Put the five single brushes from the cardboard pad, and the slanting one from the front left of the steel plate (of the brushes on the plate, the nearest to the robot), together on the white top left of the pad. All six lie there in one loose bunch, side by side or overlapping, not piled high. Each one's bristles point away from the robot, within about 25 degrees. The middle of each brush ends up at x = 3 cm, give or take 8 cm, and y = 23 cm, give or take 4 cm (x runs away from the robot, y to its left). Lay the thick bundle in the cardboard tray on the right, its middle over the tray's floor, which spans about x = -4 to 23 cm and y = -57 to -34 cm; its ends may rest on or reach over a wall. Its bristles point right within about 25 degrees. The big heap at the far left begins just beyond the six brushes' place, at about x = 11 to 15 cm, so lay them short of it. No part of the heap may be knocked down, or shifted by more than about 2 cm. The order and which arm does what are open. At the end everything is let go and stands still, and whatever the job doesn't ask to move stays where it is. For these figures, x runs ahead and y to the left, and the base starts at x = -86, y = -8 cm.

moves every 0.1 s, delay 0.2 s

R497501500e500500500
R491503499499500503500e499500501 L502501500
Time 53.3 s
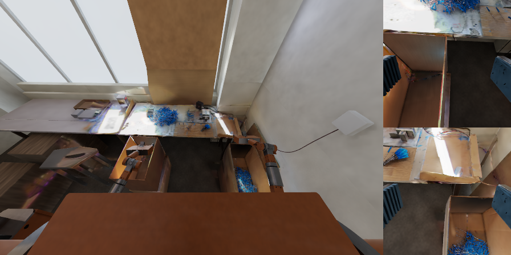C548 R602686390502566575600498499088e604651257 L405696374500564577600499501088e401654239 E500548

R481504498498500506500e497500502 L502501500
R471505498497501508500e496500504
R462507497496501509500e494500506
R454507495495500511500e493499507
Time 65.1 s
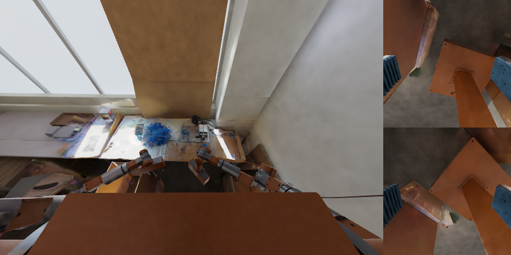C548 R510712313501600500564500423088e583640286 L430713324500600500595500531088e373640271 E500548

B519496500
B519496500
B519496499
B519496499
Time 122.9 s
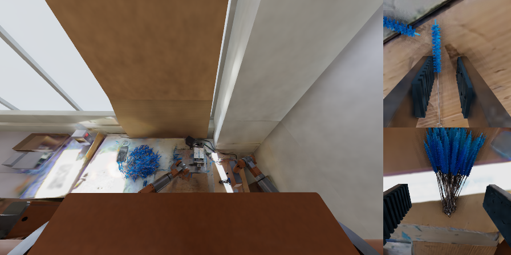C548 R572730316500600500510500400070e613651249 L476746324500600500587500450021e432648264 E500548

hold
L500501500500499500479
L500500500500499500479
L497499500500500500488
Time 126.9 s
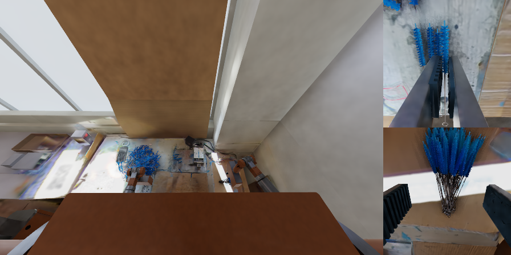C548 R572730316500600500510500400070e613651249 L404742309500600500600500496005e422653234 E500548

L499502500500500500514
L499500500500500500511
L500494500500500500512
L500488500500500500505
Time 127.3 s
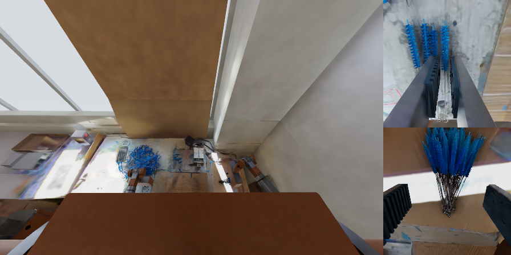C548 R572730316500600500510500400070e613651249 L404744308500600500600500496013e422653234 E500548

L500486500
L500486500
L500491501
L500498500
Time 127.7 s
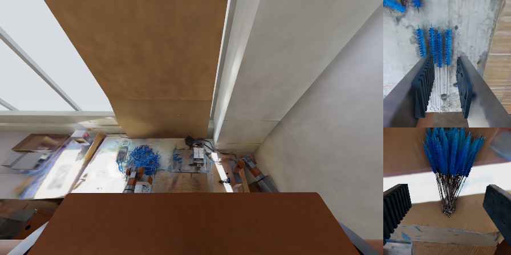C548 R572730316500600500510500400070e613651249 L404740309500600500600500496021e422653234 E500548

hold
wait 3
L507501503e501500503
L525503509499500498500e503500508
L550506517499501495500e507499515
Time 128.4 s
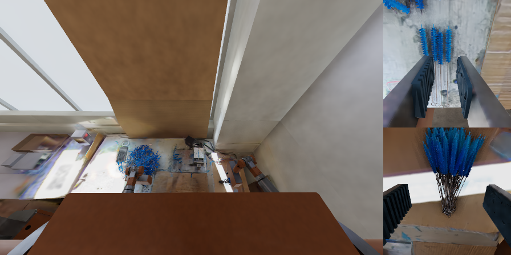C548 R572730316500600500510500400070e613651249 L403738309500600500600500497021e422653234 E500548

L571506524499502494500e511498521
L587505524499503494500e513497526
L596502522498503495500e515496530
L598498517498504496500e517494533
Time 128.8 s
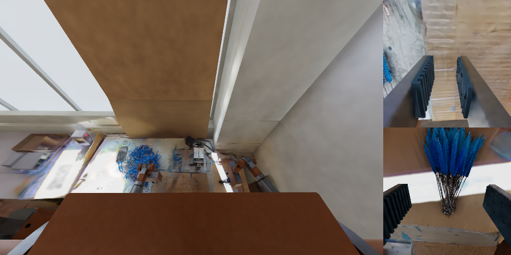C548 R572730316500600500510500400070e613651249 L427741315506600498600494495021e426652240 E500548

L595494513499505499500e518492534
L586494506499504501500e519490533
L574493503501504503500e519489531
L559493501502503505500e517488528
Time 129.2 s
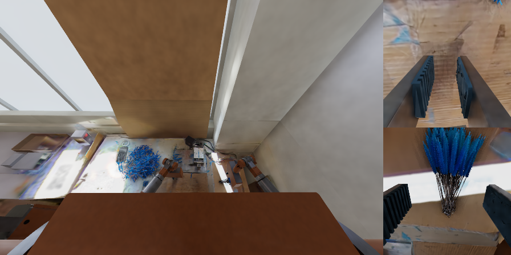C548 R572730316500600500510500400070e613651249 L467741321509599495599490491021e433650253 E500548

L545494501503503505500e516488525
L532495502504502505500e513489520
L521496501503501505500e510491515
L511498501502501503500e507494509
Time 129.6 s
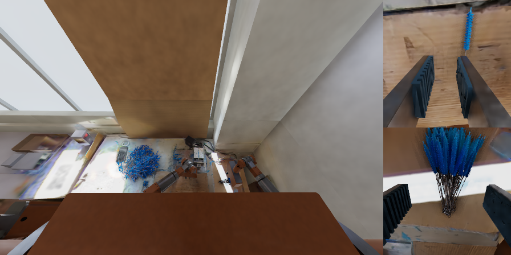C548 R572730316500600500510500400070e613651249 L490738321503600497599497487021e440645264 E500548

L504499502e502498504
hold
hold
hold
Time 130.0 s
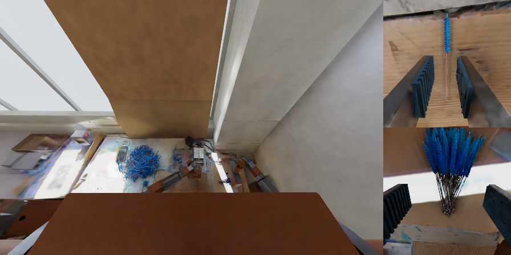C548 R572730316500600500510500400070e613651249 L495737322500600500599500486021e442643268 E500548

hold
L500504501
L500507503
L500507504
L501504503
L501504502
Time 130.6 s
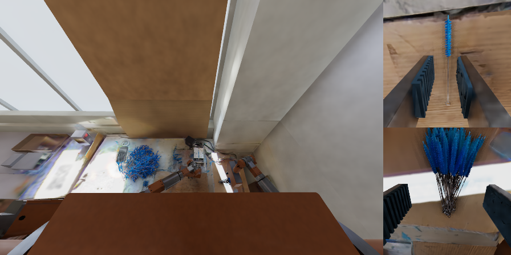C548 R572730316500600500510500400070e613651249 L495739322499600500599501485021e442643269 E500548

L500505503
L500504503e497497510
L500504502e497497510
L499503504
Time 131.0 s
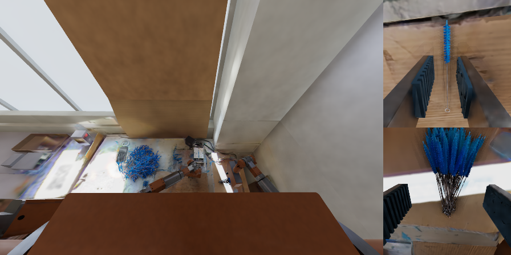C548 R572730316500600500510500400070e613651249 L496741323500600500599500485021e443642271 E500548

L499503502
L500503501
L500503501
L500504501
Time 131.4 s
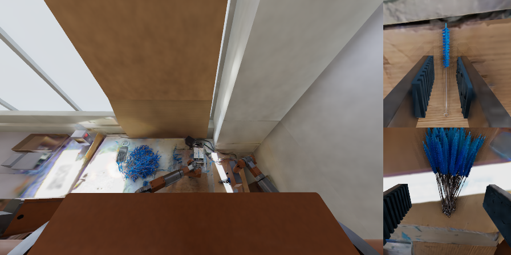C548 R572730316500600500510500400070e613651249 L496743324500600500599500486021e443641273 E500548

L500504501
L500504500
L500503500
L500502500e497498507
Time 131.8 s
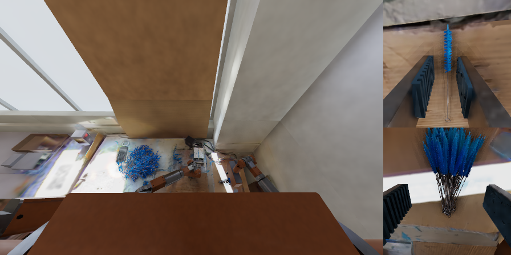C548 R572730316500600500510500400070e613651249 L495745324499600500599501485021e443640274 E500548

L500503500e497498507
L500503502
L499503501
hold
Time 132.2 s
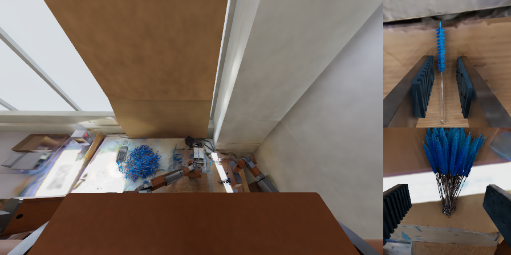C548 R572730316500600500510500400070e613651249 L496746324500600499599500485021e443639276 E500548

hold
hold
hold
L500500500500500500479
L500500500500500500479
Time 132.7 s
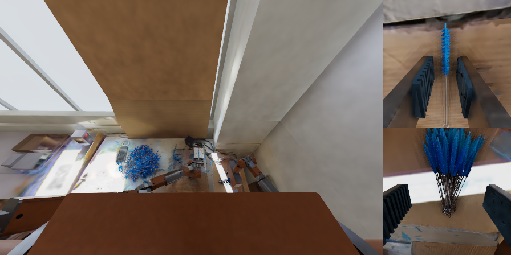C548 R572730316500600500510500400070e613651249 L496746324500600499599500485021e443639277 E500548

L500500500500500500488
L500500500500500500495
L500500500500500500495
L500500500500500500495
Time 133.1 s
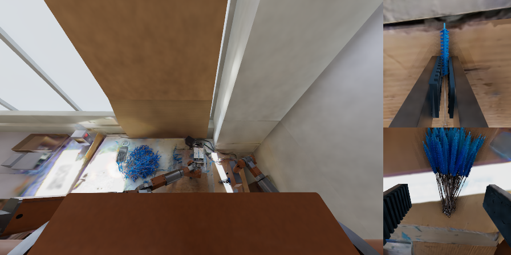C548 R572730316500600500510500400070e613651249 L496746324500600500599500485005e443639277 E500548

L500495500
L500489500
L501487500
L500488501
L500489499
L500488500
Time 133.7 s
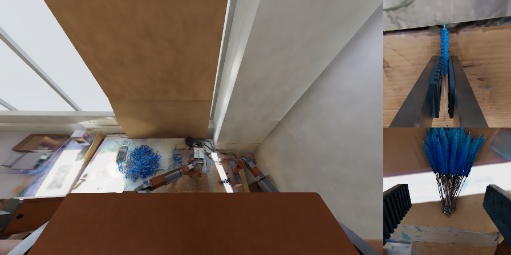C548 R572730316500600500510500400070e613651249 L496741325500600500599500486005e442640276 E500548

L500493500
hold
hold
hold
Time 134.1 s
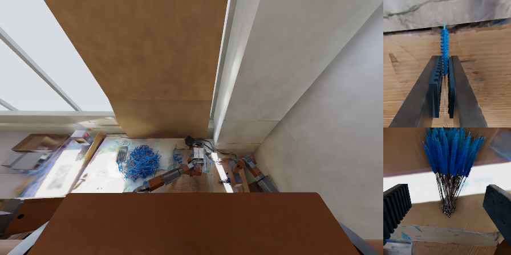C548 R572730316500600500510500400070e613651249 L497738325500600500599500486005e440641275 E500548

hold
L499500499e499501499
L497500499499501497495e497503494
L494499500498501495495e495507488
L486499502497499494495e494509483
L477500503498499493495e492511477
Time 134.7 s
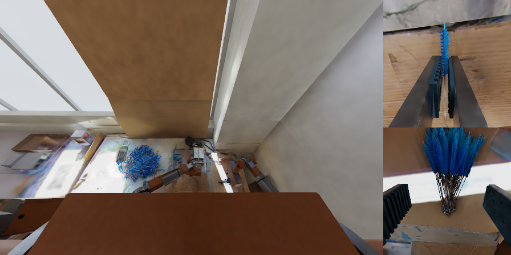C548 R572730316500600500510500400070e613651249 L496737325503600499599497484005e439642273 E500548

L464502504499498493495e490512472
L448504504499497494495e489512469
L432506501500496496495e489511466
L418508495501495499495e490510464
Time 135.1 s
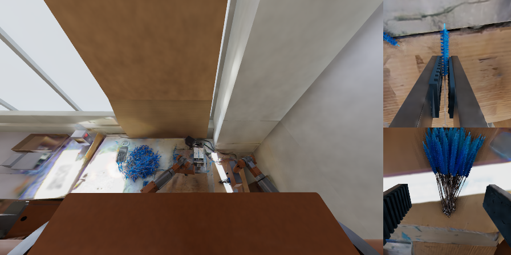C548 R572730316500600500510500400070e613651249 L484737327513599497598487485005e436647263 E500548

L407509487502495502495e490508463
L401508479501495505495e491507464
L401506471500495507495e492504468
L409502467500496507495e494503471
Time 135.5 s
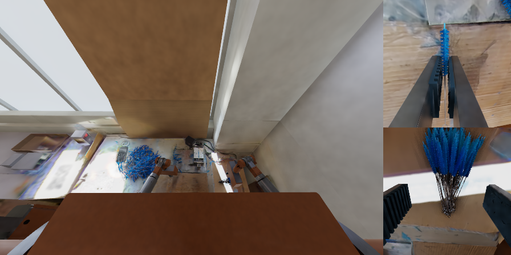C548 R572730316500600500510500400070e613651249 L448740325513599500599487490005e432650249 E500548

L422499466499497507495e495502475
L442498471499498506495e496501481
L465498482500499504495e498500488
L487499492e500500495
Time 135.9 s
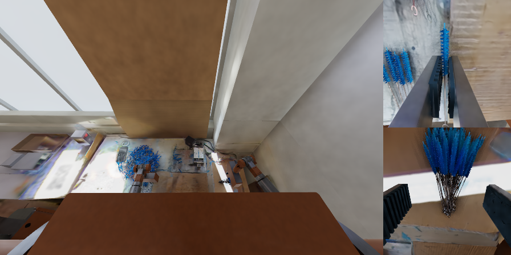C548 R572730316500600500510500400070e613651249 L413741313503600500600497495005e429652238 E500548

L498500498
hold
hold
hold
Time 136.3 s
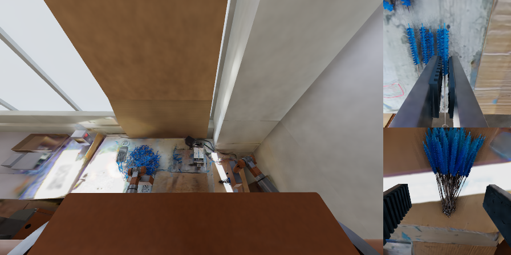C548 R572730316500600500510500400070e613651249 L406741309500600500600500496005e429652236 E500548

L499503500
L499507500
L500504500
L500504500
L500506500
L500505499
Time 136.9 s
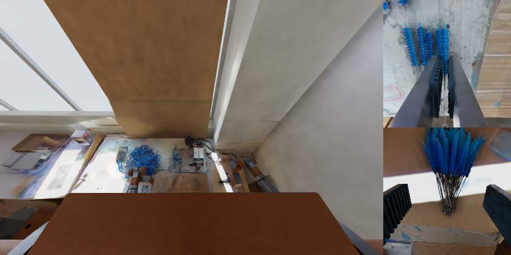C548 R572730316500600500510500400070e613651249 L406742309500600500600500496005e429652236 E500548

L499502500500500500514
L499500500500500500511
L500494500500500500512
L500488500500500500505
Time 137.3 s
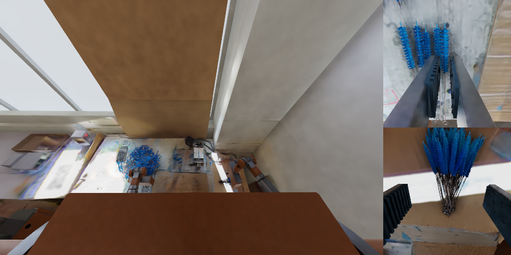C548 R572730316500600500510500400070e613651249 L406744309500600500600500495013e428652236 E500548

L500486501
L500486500
L500491500
L500497500
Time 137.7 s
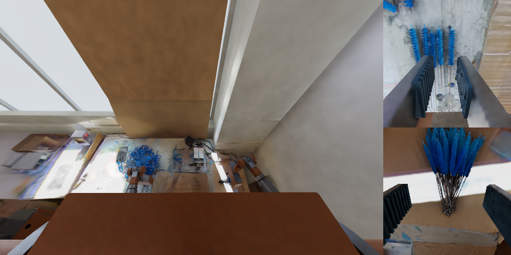C548 R572730316500600500510500400070e613651249 L405739309500600500600500496021e429652235 E500548

hold
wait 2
L504500504500502500500e500500503
L516499516501508498500e498501508
L531498530503517496500e495501515
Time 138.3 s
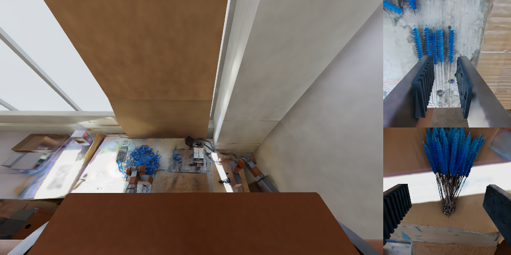C548 R572730316500600500510500400070e613651249 L405738309500600500600500496021e429652236 E500548

L545495541506526495500e494501521
L557492547507533494500e492501526
L566490547507539495500e490500533
L570488544508544496500e489498537
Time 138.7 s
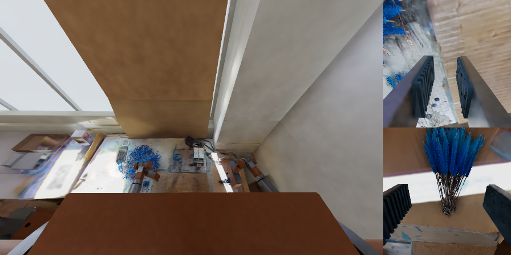C548 R572730316500600500510500400070e613651249 L422737321507600504594495466021e427652242 E500548

L571488537508547497500e489496540
L566489529507549500500e489494542
L558491520507549502500e489491543
L547495512506548504500e489489541
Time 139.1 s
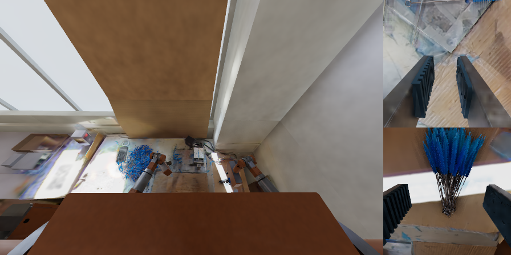C548 R572730316500600500510500400070e613651249 L452732338518598507551497414021e423651257 E500548

L534500505505547506500e489488540
L521503503505544507500e490486538
L509506501503540508500e491486534
L498508501502535509500e493486531
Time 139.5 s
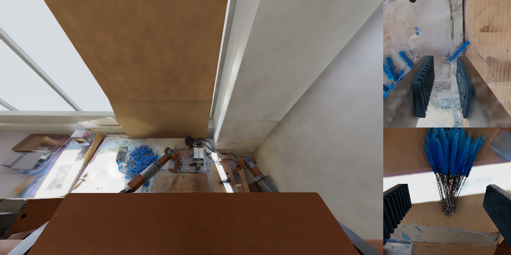C548 R572730316500600500510500400070e613651249 L470731342517599503489505401021e419647272 E500548

L492507502502529508500e493487526
L489507502501523507500e494489520
L489505503500517506500e497491515
L492502503500510504500e499494509
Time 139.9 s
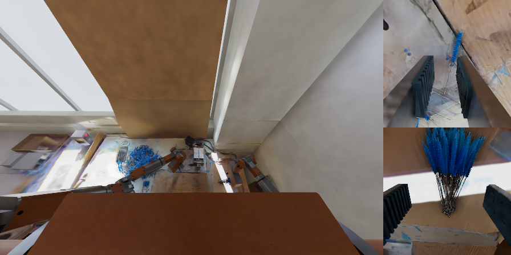C548 R572730316500600500510500400070e613651249 L471735341505600500436503423021e416641286 E500548

L496501502501503502500e499498503
hold
hold
hold
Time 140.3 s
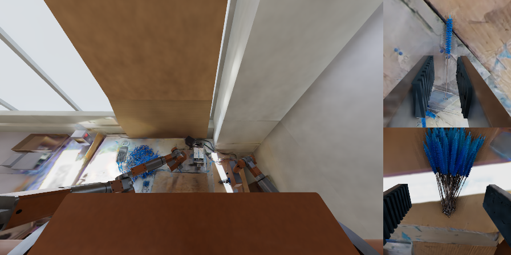C548 R572730316500600500510500400070e613651249 L469736342500600500427500432021e415639289 E500548

hold
L501503499500501500500
L502506498
L502507497
L501505498500501500500e510505489
